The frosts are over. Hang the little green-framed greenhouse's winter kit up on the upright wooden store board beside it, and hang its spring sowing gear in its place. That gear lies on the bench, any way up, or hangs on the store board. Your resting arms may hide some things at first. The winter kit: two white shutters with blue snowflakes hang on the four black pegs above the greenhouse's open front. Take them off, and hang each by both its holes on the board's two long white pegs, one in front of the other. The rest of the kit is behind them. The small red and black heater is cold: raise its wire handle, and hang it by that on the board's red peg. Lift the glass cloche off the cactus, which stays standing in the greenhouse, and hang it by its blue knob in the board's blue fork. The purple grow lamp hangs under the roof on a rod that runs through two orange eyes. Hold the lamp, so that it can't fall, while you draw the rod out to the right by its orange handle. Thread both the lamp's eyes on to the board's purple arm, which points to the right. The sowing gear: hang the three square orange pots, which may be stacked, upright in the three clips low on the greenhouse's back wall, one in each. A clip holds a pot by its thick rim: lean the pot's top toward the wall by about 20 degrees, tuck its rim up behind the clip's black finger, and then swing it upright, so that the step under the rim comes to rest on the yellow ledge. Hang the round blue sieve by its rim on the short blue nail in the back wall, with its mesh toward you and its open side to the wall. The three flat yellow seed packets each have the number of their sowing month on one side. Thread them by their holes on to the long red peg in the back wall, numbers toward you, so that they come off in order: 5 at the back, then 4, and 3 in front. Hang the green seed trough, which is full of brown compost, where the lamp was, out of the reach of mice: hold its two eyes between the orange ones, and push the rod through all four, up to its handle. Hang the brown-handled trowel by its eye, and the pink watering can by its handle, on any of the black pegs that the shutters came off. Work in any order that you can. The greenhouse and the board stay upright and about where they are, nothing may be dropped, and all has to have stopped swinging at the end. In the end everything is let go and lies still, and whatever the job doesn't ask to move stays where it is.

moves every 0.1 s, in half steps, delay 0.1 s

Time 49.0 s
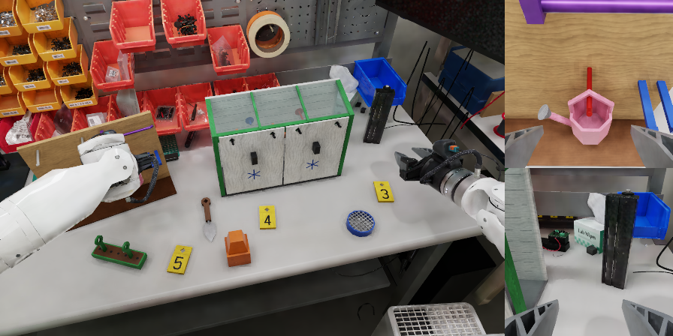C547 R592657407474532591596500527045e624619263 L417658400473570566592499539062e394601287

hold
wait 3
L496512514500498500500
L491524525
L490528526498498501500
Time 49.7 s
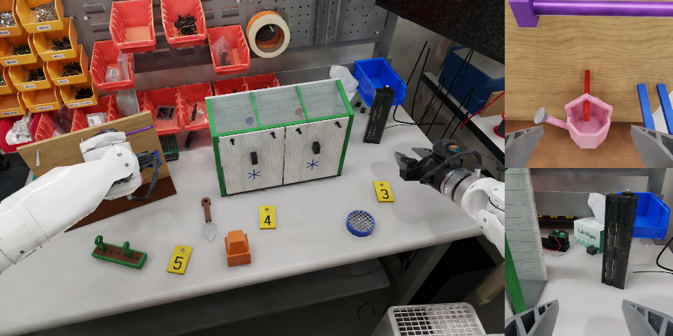C547 R592657407474532591596500527045e624619263 L417659402473570566592498540062e395601288

L488524520
L491516515
L491514512
L493512511
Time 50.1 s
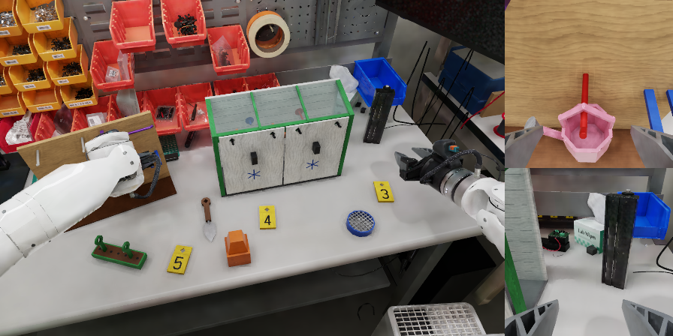C547 R592657407474532591596500527045e624619263 L416663406472570566591498541062e396602291

L492512509
L492512509
L495514509498500501500
L495514509
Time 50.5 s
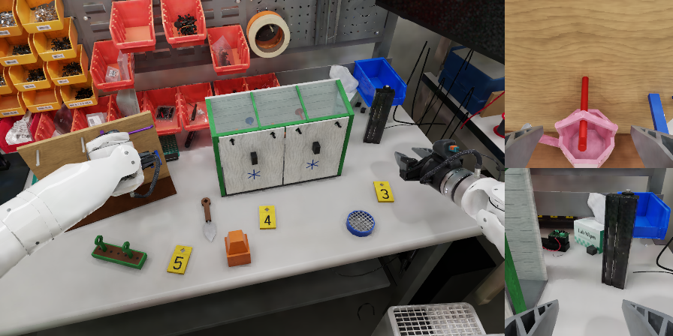C547 R592657407474532591596500527045e624619263 L415665408472570565591498541062e397603292

L495508507
L496504501
hold
L497502500498500501460
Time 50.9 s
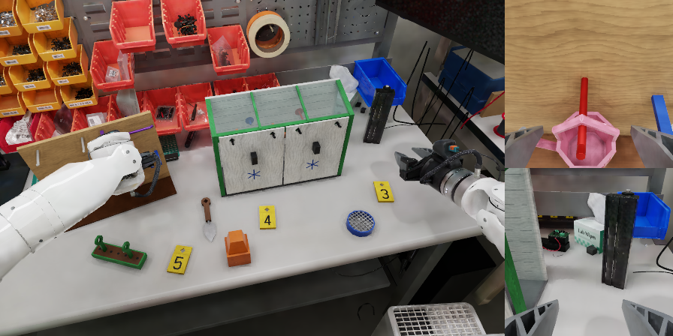C547 R592657407474532591596500527045e624619263 L414666409472571565591499541062e398603293

L497502500498500501460
L497500500500500500460
L500500500500500500460
L499500498500500500460
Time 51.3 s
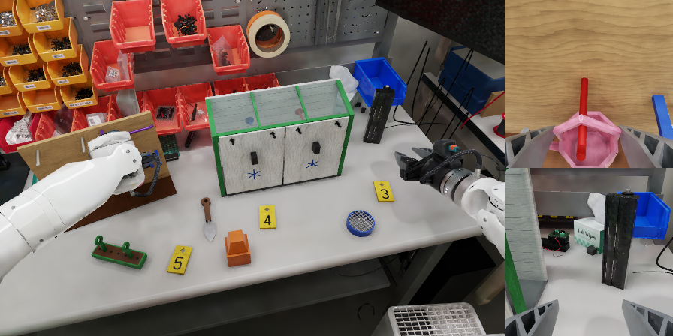C547 R592657407474532591596500527045e624619263 L414666409472571565591499541044e398603293

L499500498500500500460
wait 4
L497494500497498505490
L496490498492498509490
L500490500493498508490
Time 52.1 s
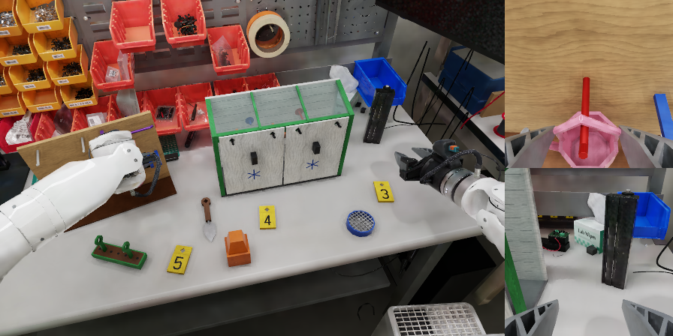C547 R592657407474532591596500527045e624619263 L414666409470571563591502541044e398603294

L503492498
L509494493
L511494489
L509494488
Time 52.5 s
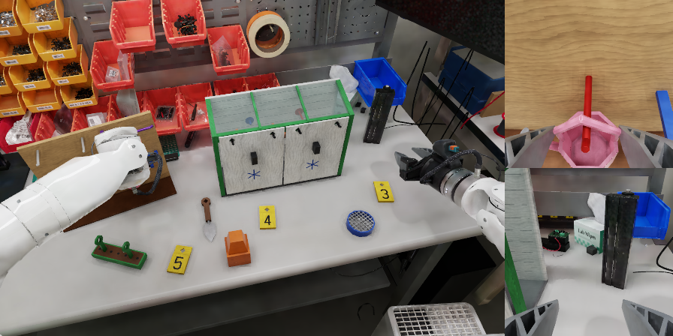C547 R592657407474532591596500527045e624619263 L414665407467572561591506542044e399602295

L507494492
L507494492
L508492491
L508492494
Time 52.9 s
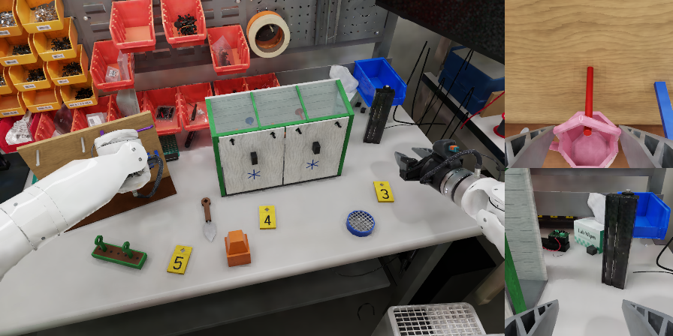C547 R592657407474532591596500527045e624619263 L415665405467572561591506542044e399601294

L509492493
L510494490
L511494489
L510494490
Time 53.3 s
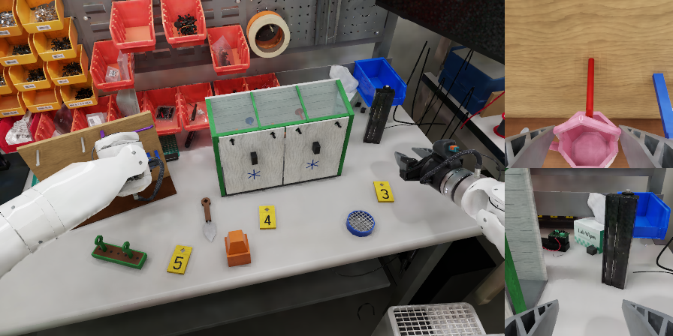C547 R592657407474532591596500527045e624619263 L416665403467572561591506542044e398601293

L509492495
L506494501
L505494503
L504494502
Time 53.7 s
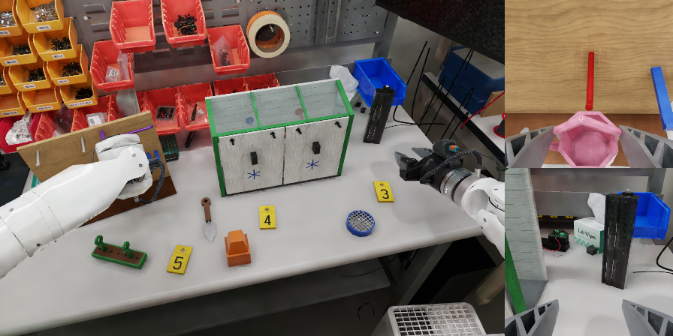C547 R592657407474532591596500527045e624619263 L416664402467572561591506542044e397601292

L504494502
L505494503
L504496502
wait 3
L476506483495494504490
L453514466491486507490
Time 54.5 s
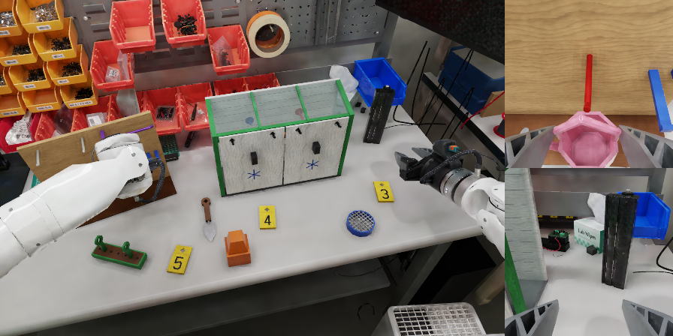C547 R592657407474532591596500527045e624619263 L416664401467572561590506542044e397601292

L443518461488484507490
L440518463491488505490
L432512465494490505490
L432514465495492507490
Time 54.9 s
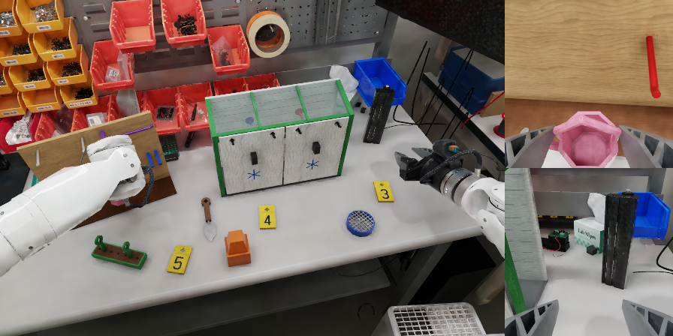C547 R592657407474532591596500527045e624619263 L406666394459574553586512550044e395602289

L436512467498494504490
L433514464
L434512465
L437514463500498500490
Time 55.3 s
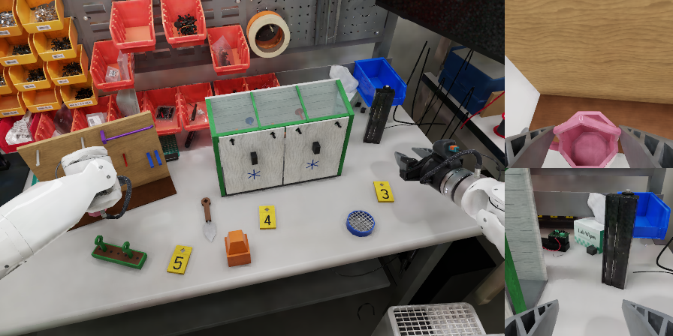C547 R592657407474532591596500527045e624619263 L393668388456574551584514552044e390604281

L436516461503498498490
L441518460
L443520456503500498490
L444520455506502498490
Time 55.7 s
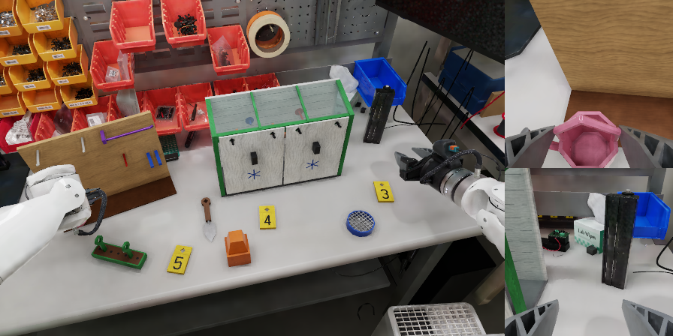C547 R592657407474532591596500527045e624619263 L381671381457573553584512553044e385607270

L443522453505500496490
L454522458505500496490
L464520464505500496490
L474522470
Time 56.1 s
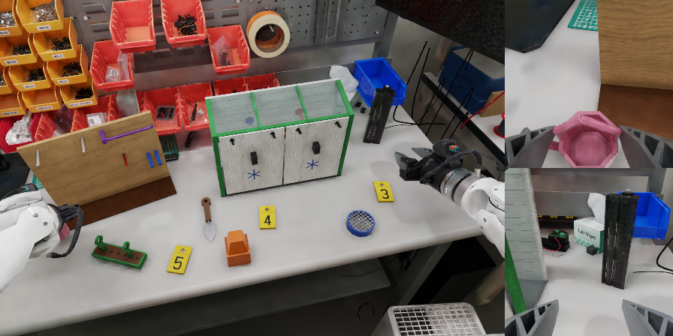C547 R592657407474532591596500527045e624619263 L372674373459572556585507552044e382612257

L479520476502500499490
L483518478
L485516481
L493516491
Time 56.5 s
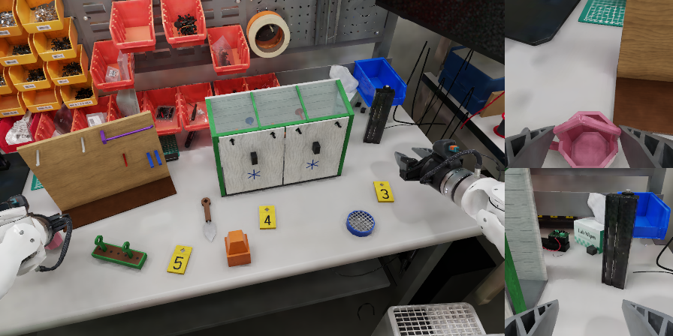C547 R592657407474532591596500527045e624619263 L368676369460571558585505552044e381615250

L496520495
L496522495500500500490
L495522494
L494522492
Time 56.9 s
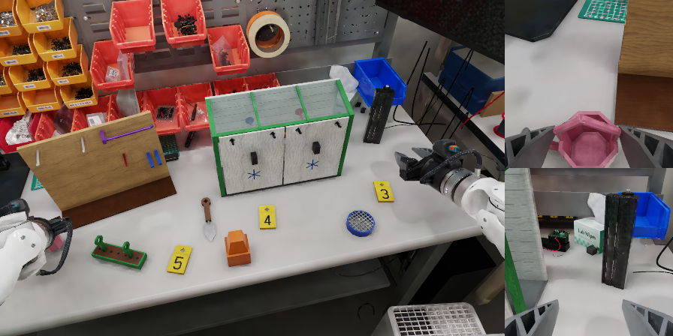C547 R592657407474532591596500527045e624619263 L368679369461571558585504552044e381615250

L498516494
L498510494
L498506497
L498506497
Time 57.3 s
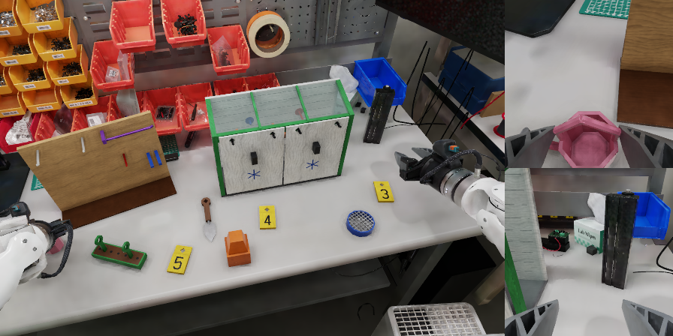C547 R592657407474532591596500527045e624619263 L367680368461571558585504552044e381615249

L496506495
L496506495
L498504497
L499504498
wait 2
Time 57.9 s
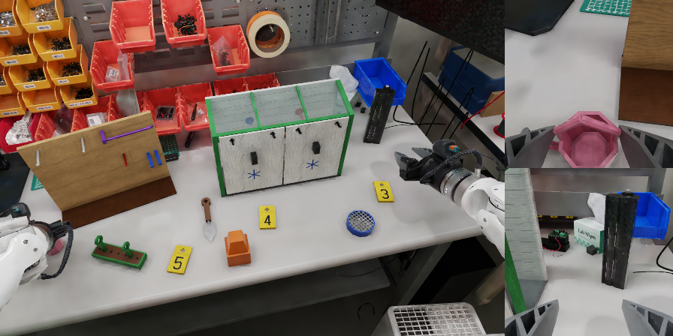C547 R592657407474532591596500527045e624619263 L367681368460571558585505552044e381615249

hold
L499500498500500500514
L499500498500500500514
L500500500500500500513
hold
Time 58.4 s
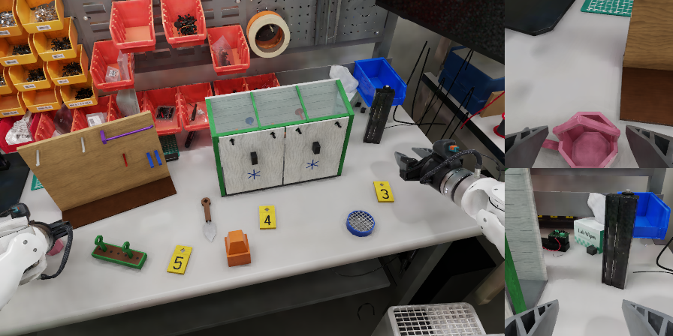C547 R592657407474532591596500527045e624619263 L367681368460571558585505552056e381615249

hold
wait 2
L514476482
L524452463
L550428473507506502500
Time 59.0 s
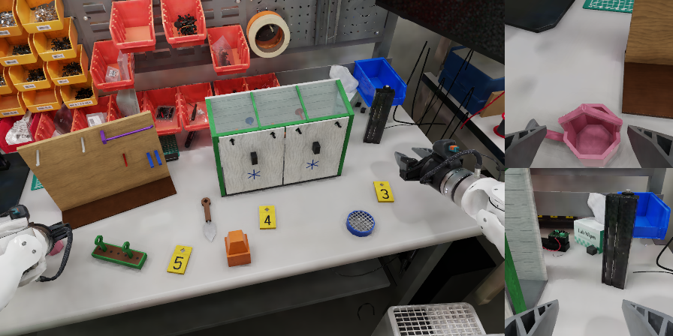C547 R592657407474532591596500527045e624619263 L368679365460572557585506552057e382616247

L567422488511512504500
L578442505515516506500
L572462517517516509500
L575476520515516509500
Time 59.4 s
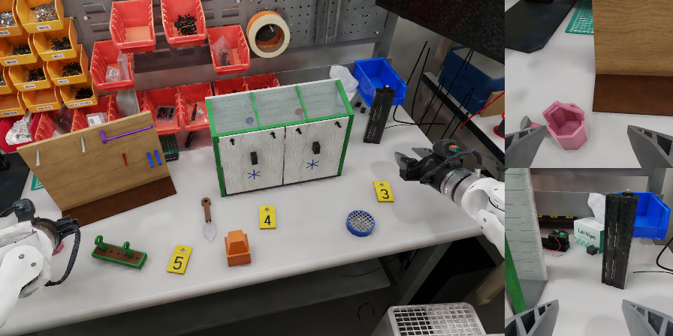C547 R592657407474532591596500527045e624619263 L380667363462565565588506546057e382618242

L549490510507510505500
L548490513509510505500
L559488520516512508500
L576490522516516508500
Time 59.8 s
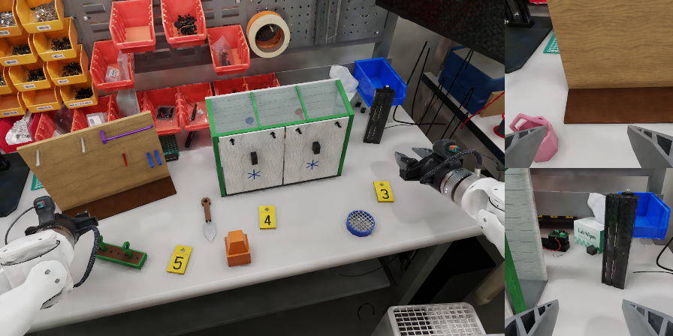C547 R592657407474532591596500527045e624619263 L391663367464557574591506540057e382617243

L550496512507512505500
L550496514508510504500
L560490521515512506500
L577492523516516508500
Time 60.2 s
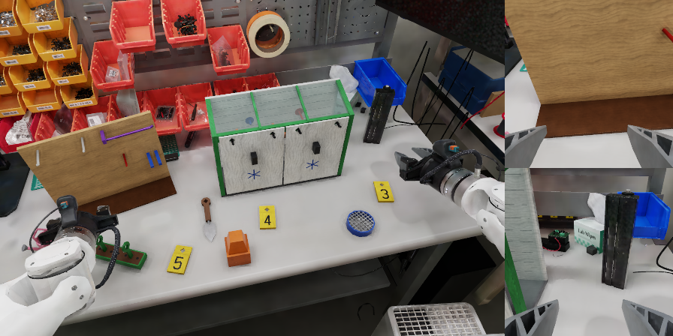C547 R592657407474532591596500527045e624619263 L402661371468548581594507533057e382616246

L550498512508510504500
L550500514508510504485
L560494521515510506485
L577498523515514506491
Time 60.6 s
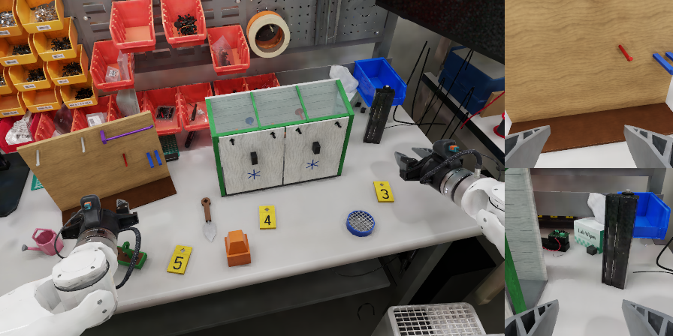C547 R592657407474532591596500527045e624619263 L413659375472539588596507527048e382615253

L550502512508510504500
L547502514510508503500
L559498520515510503500
L574502523514512504500e514512563
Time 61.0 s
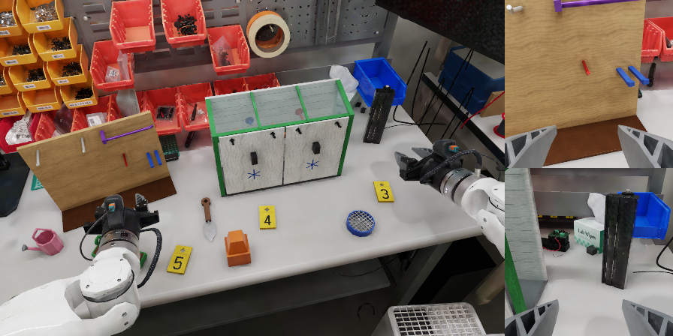C547 R592657407474532591596500527045e624619263 L424658379478530593597508521043e383613262

L544504514507506502500e508514539
L546496517510506500500
L557492524515508503500
L574500526515510503500
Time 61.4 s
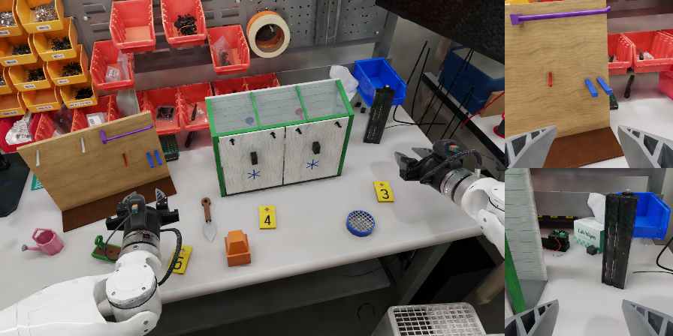C547 R592657407474532591596500527045e624619263 L435658383482521596598508516043e385615273

L545504515507506502500
L546504513507504502500
L556500519511504501500
L576502522513506500500
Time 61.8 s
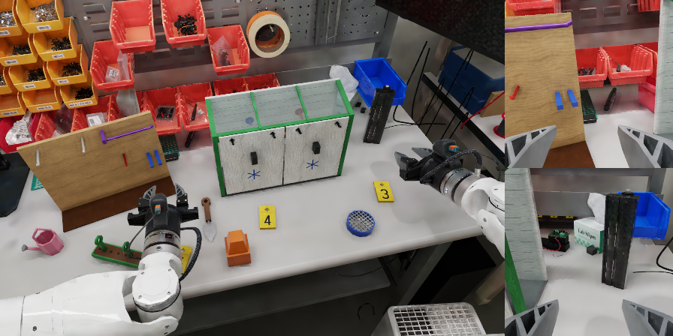C547 R592657407474532591596500527045e624619263 L446658386486514598599509513043e390617284

L545500515507504499500e524528534
L548498513507504499488e525532531
L556496517510500500488
L576498519512502499493
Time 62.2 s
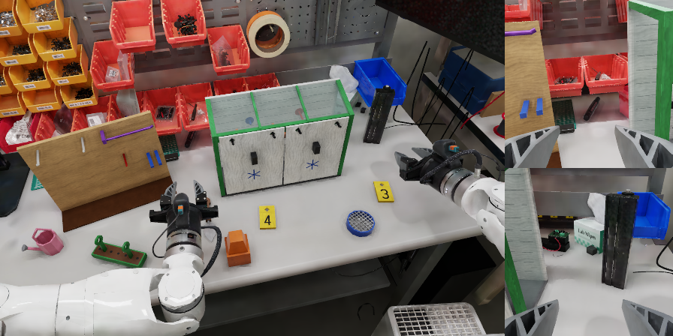C547 R592657407474532591596500527045e624619263 L457659389488507599599508511036e397622293

L548498513506502498500
L546498510506500498500e529538521
L558496513506498498500e544552527
L575498515506500495500
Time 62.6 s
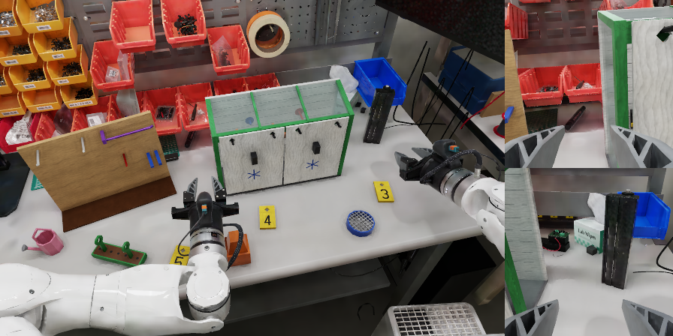C547 R592657407474532591596500527045e624619263 L469659392489502599599507511032e406629301

L546494513505500496500
L545498508503496498500e536576494
L557494508505494496500e554608488
L566500506501494492500
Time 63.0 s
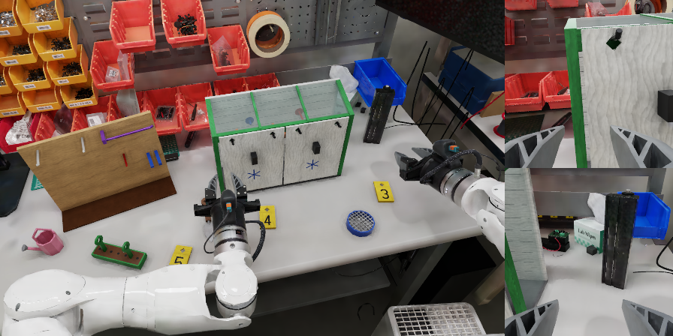C547 R592657407474532591596500527045e624619263 L481658394488499599599506512032e415641304

L540496509501496494500
L535494506501496494500
L532496502499494496500e550556486
L534498501499494496500e552554485
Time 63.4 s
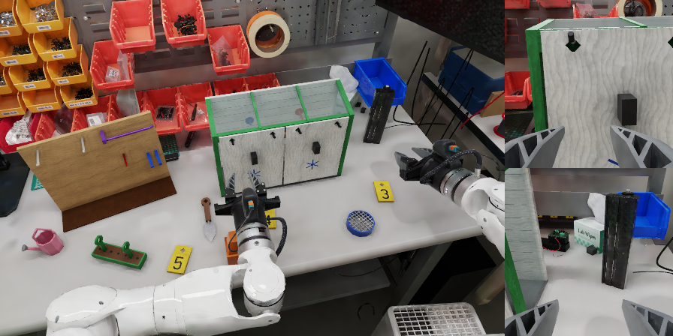C547 R592657407474532591596500527045e624619263 L490658394486499599599503514032e425654303

L525498503499494496500
L520496502
L514496502e529530485
L511496501500498497500e528536478
